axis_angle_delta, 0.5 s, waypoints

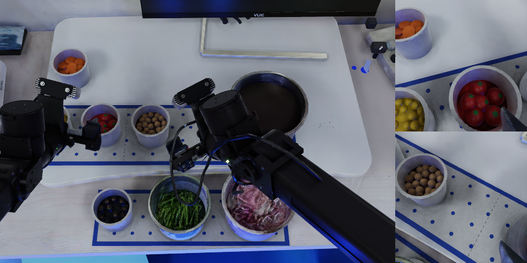R 417 -17 130, 60 37 -71, 52 -86 -1, 87. L 471 226 100, 79 -21 -57, -25 -97 0, 87. Camera -2 -2 857, 50 -2 -86, -2 -100 1

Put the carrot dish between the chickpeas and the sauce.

right position: -6.0 -11.6 1.1; rotation: 0.06 -0.15 -0.99 12.1; gripper: 8.8
left position: 12.2 3.8 -0.8; rotation: 0.09 0.75 0.65 7.1; gripper: 8.8
